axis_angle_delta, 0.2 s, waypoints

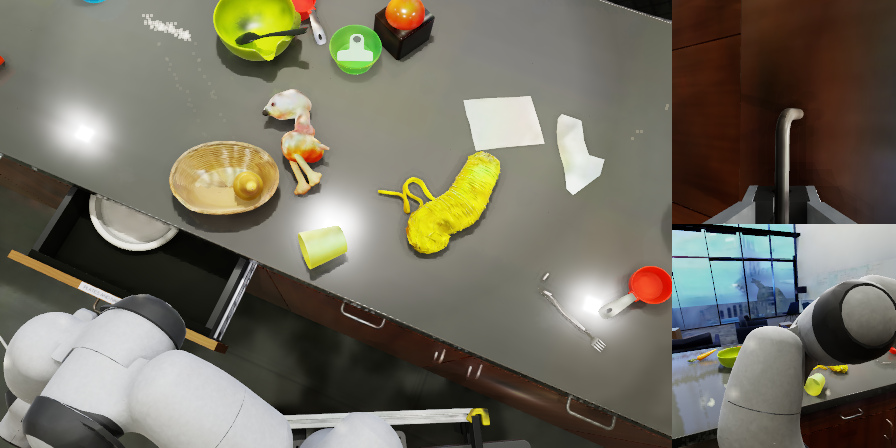R 330 465 -102, 82 -42 -38, 34 -17 93, 7. Camera 146 -22 1004, 31 -2 -95, -8 -100 0

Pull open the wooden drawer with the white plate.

position: -3.3 1.6 0.1; rotation: -0.39 0.16 -0.91 0.9; gripper: 0.0
